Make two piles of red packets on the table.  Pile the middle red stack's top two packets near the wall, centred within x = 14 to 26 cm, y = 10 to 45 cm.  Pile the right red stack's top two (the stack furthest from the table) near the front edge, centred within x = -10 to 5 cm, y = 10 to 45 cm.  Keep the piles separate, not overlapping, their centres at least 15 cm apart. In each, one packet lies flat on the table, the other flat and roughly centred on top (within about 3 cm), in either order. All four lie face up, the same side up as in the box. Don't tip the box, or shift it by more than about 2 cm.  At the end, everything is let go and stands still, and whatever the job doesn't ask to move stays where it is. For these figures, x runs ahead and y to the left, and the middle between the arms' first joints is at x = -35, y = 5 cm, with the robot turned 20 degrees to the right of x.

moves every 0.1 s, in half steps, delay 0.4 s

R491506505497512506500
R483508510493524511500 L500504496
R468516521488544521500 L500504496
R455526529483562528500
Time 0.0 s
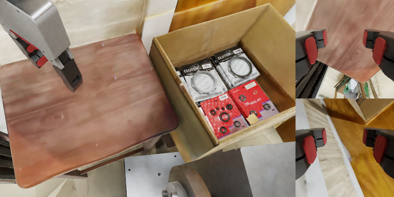C567 R686574318492563577410462521106e737551214 L450634323500600500580500440106e416570289

R442536534478574532500
R435542539476584536500
R429548538476588536500
R428552536476586534500
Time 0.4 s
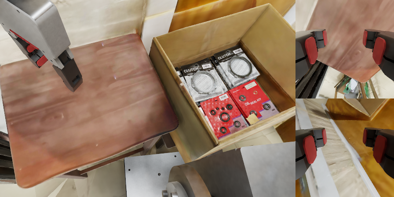C567 R681577322502568573424453546106e725535209 L450633324500600501580500440106e416570289

R425556526479582530500
R423556520481578526500
R408564512481582526500
R391574506481588524500
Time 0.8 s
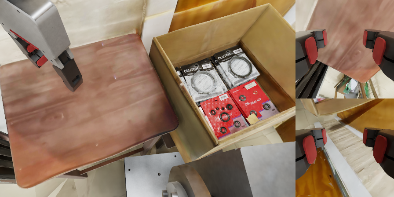C567 R667586329521583551483451586106e685498217 L450633324500600501580500440106e416570289

R387584500481586522500
R390590496484582520500
R412592494490560515500
R436596493495540508500e477522558
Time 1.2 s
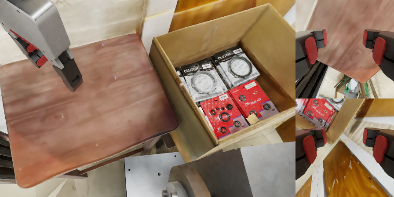C567 R650598333526594523549467581106e654490246 L450633323500600501580500440106e416570289

R465606492500518498500e480518536
R487618489503502490500
R496632485504496484500
R498646482502496482500e437552539
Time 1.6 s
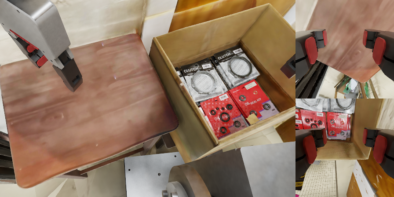C567 R630616332519598502588482544106e637496269 L450633323500600501580500440106e416570289

R500640478500494482500e449558559
R500630478500494482500
R500594486500494486500
R497564488499494490500
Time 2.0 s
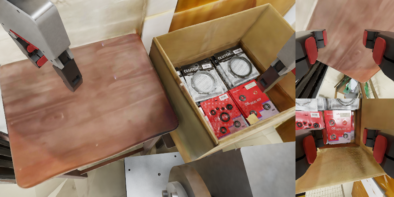C567 R628643330528596502588474539106e629503275 L450633323500600501580500440106e416570289

R495534491
R494510495
R494502497
R494502499
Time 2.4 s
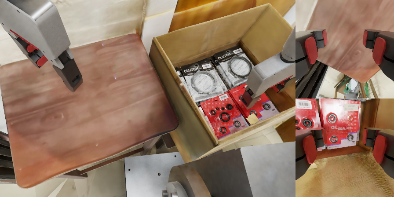C567 R629666326539592503584463541106e622514288 L450633323500600501580500440106e416570289

R494502497
R494504497
R496502500
hold
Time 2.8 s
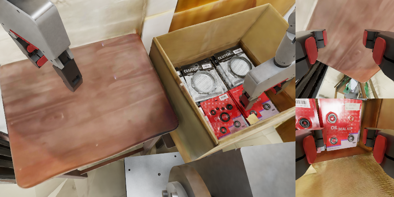C567 R629668326540591504583462541106e622517292 L450633323500600501580500440106e416570289

hold
R509498505504498496500
R521496510511498493500
R527500513513496491500
R530502515515496490500
R532508516517498488500
R533516514516498486500e503536545
R527516511511498489500e503538543
R520514504509498493500
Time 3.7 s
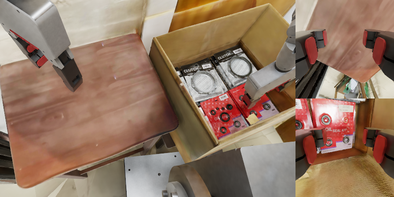C567 R633668328545589512580454540106e622517293 L450633323500600501580500440106e416570289

R509506505504498496500
Re503506508
hold
hold
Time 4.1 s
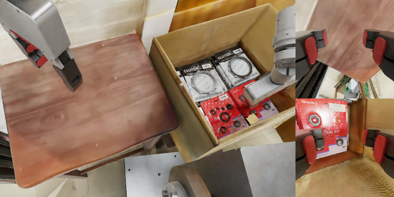C567 R639671331552583521575444535106e622523299 L450633323500600501580500440106e416570289

hold
hold
hold
R500502500
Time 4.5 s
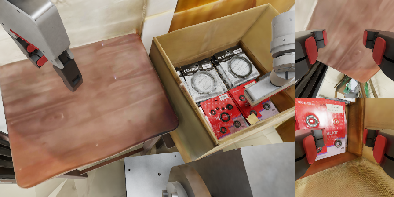C567 R640671331552582523574443536106e622524301 L450633323500600501580500440106e416570289

R500504500
R500504500e515518530
Re520522536
R502504500
R502506500
R500506500
R500504500502502498500e511522523
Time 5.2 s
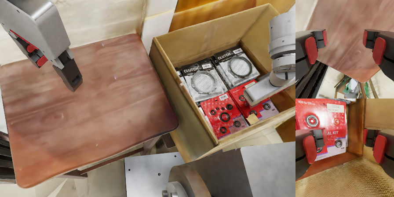C567 R640672331552582523574443535106e624526303 L450633323500600501580500440106e416570289

R500504500e515526530
R500506500
R502504500
R500504500
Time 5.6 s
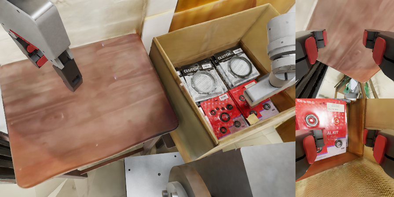C567 R640673331553582523574442535106e625528306 L450633323500600501580500440106e416570289

R500504500e514518520
R500506500e517522526
R500500500
R500500500
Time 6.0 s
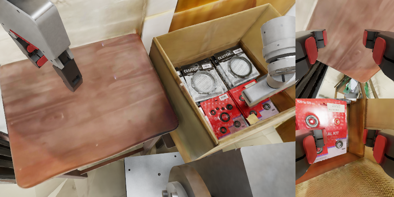C567 R640674331553581523574442534106e626531309 L450633323500600501580500440106e416570289

hold
R500498502
R498496500
R498496500
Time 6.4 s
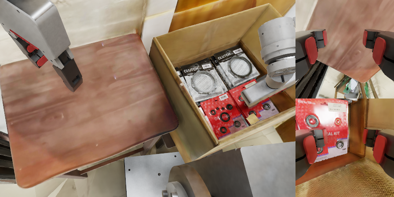C567 R640674331553582523574442534106e628534312 L450633323500600501580500440106e416570289

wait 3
R492490497498500504500
R487480494495498508500
R473490493492498513500
R459504489488500517500e545500527
R455510489488502515500e537514528
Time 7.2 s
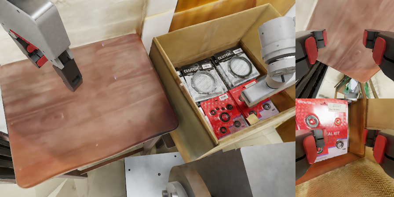C567 R639673331553582523574443534106e629533312 L450633323500600501580500440106e416570289

R457514489489502513500
R473522491493500507500
R487526494
R494524497
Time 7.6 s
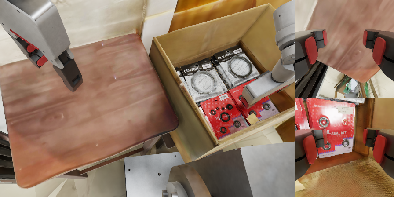C567 R633672329544588517579452538106e636531315 L450633323500600501580500440106e416570289

R500520500
R506512501
R508506503502500500500
R513502508506500497500e501512506
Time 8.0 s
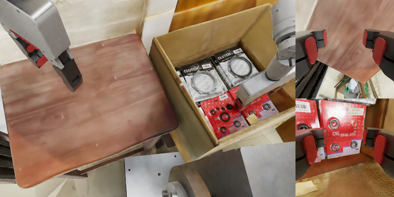C567 R628677327541590513581457540106e637534318 L450633323500600501580500440106e416570289

R521500508507500495500e497514506
R525496509507500493500
R527494509509500489500
R525492509509500487500
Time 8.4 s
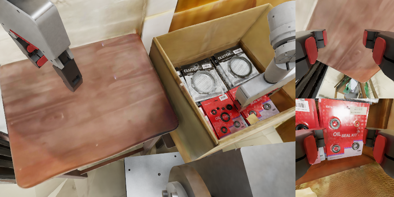C567 R629679328541590515581457539106e636536318 L450633323500600501580500440106e416570289

R523492509507498489500
R521494506507498491500e490520503
R519496506507500493500e493526507
R515498506
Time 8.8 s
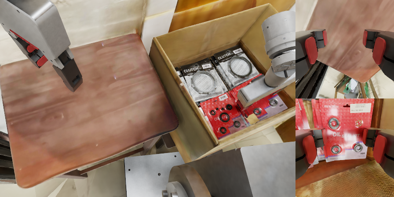C567 R634678330547586520578449536106e634537317 L450633323500600501580500440106e416570289

R510500503
R506500503
Re503508506
Re504510504
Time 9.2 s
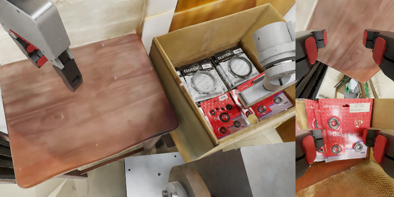C567 R638677331551582524575443534106e631541317 L450633323500600501580500440106e416570289

hold
hold
hold
R500498500
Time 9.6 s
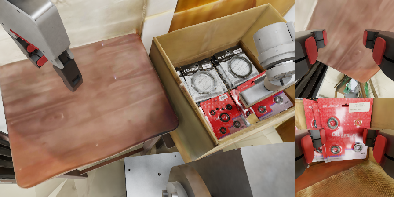C567 R638677331552582524575443534106e632541318 L450633323500600501580500440106e416570289

R500496500
R500494500
R498492498498500498500e505514509
R496492498e507518511
R498494498
R498494498
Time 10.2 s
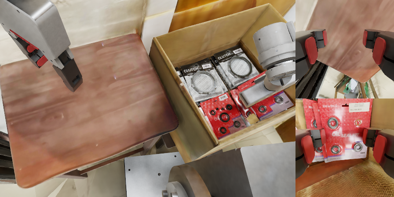C567 R639677331552582524575443534106e632542318 L450633323500600501580500440106e416570289

R496494498
R491496491
R485498488e502512504
R483498488500500502500e503514506
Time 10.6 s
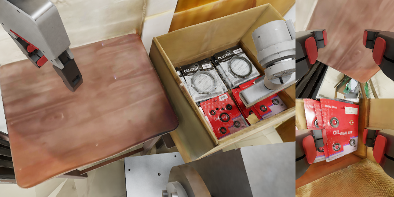C567 R638675331553582524574442534106e633543319 L450633323500600501580500440106e416570289

R487500489500500504500
R493500493
hold
hold
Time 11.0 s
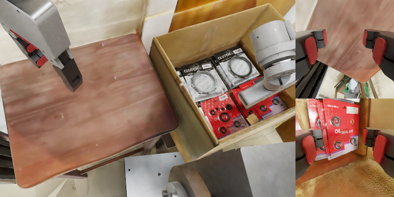C567 R636674329553582524574442534106e632544319 L450633323500600501580500440106e416570289

hold
R502504500497500506500
R502508500492500513500
R504512504489500523500
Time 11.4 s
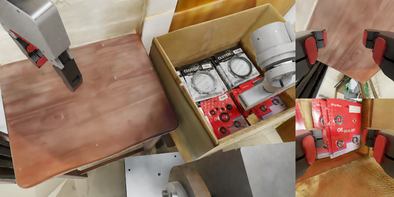C567 R635674328552582523575443535106e634544320 L450633323500600501580500440106e416570289

R506516505487500529500
R508518505487502531500
R508518505486502533500
R508514505489502525500e607476498
R504510504492500517500e568478489
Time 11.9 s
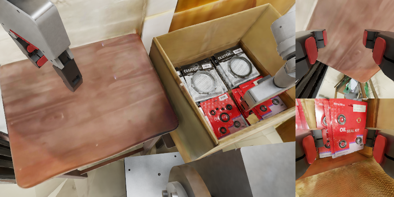C567 R636676328541590518581455538106e647541324 L450633323500600501580500440106e416570289

R500504502497500510500
hold
hold
hold
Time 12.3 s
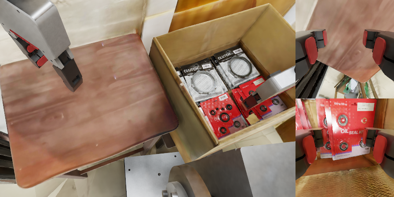C567 R637680329522597510588476540106e671538326 L450633323500600501580500440106e416570289

hold
R502502502
R502502502
R504502502
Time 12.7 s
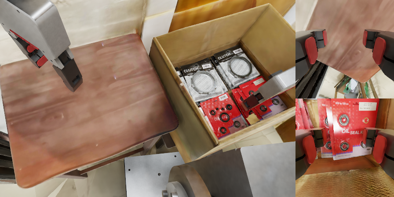C567 R637680329519598509589479541106e675536325 L450633323500600501580500440106e416570289

R504504502
R504502500
R504500502e492490495
R504502502e492488495
R504500500
hold
R502500502500500498500
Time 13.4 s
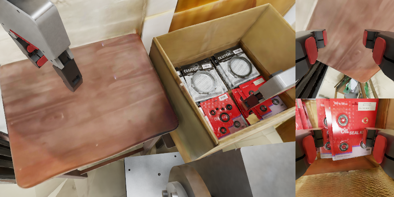C567 R638681329519598509589479540106e675536325 L450633323500600501580500440106e416570289

R504500502
R504500502
R506500503
hold
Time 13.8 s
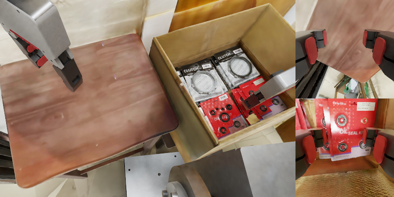C567 R639681330519598509589479540106e675535325 L450633323500600501580500440106e416570289

R504500500
R504500500
R506500503500500498500
R506500503
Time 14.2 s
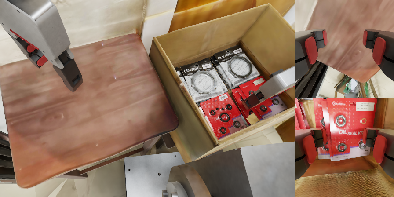C567 R639681330520598509589478541106e675535325 L450633323500600501580500440106e416570289

hold
R504500500
R504500502
R504500500
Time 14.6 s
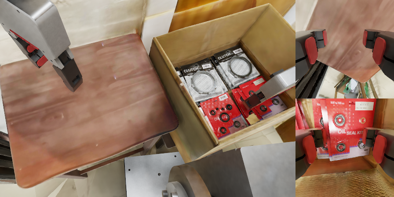C567 R640681330520598509589478541106e675535325 L450633323500600501580500440106e416570289

R504500500500500498500
R506500503
R506500501
R504498500
R506498503
